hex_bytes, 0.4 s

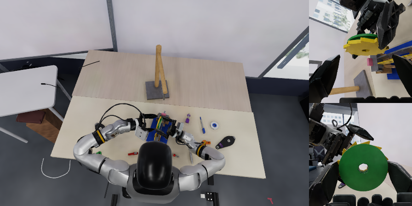R 42 843 354, -87 -34 36, 37 3 93, 70. L 16 836 352, 90 34 26, -17 85 -50, 79. Camera 1041, 2 87 49, 100 -2 0

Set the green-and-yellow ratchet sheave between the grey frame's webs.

71E7F27346D86DF60E4767EE7BB6397447C198691C
